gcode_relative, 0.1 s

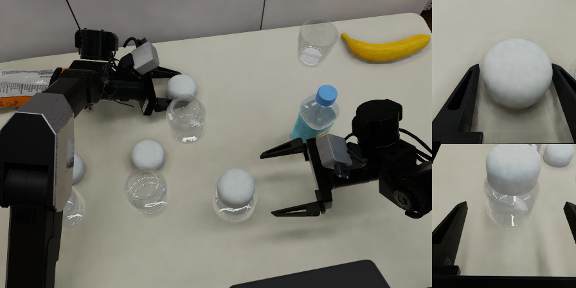R 241 -78 85, 3 97 -24, 100 -3 1, 97. L 500 57 17, 9 -91 -41, -99 -10 0, 71. Camera 38 52 664, 44 -7 -89, -16 -99 0

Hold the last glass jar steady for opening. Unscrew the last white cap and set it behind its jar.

T1 G91 G1 X0.0 Y0.0 Z0.0 A0.0 B0.0 C0.0 S96.7
T2 G91 G1 X0.0 Y0.0 Z0.0 A0.0 B0.0 C0.0 S71.8
